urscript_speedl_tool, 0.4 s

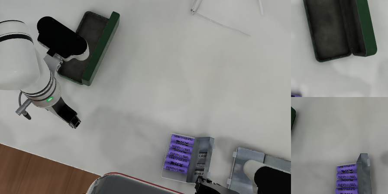R 115 959 54, -35 83 43, 87 46 -19, 9. L -171 950 192, 2 100 -7, 82 -6 -57, 58. Camera 1017, 0 97 23, 100 0 0

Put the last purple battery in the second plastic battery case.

speedl(in_tool([0.000, 0.000, 0.000, 0.00, 0.00, 0.00]), a=5) # right
rq_move(241) # right
speedl(in_tool([-0.020, -0.115, -0.005, 0.05, 0.03, 0.22]), a=5) # left
rq_move(1) # left
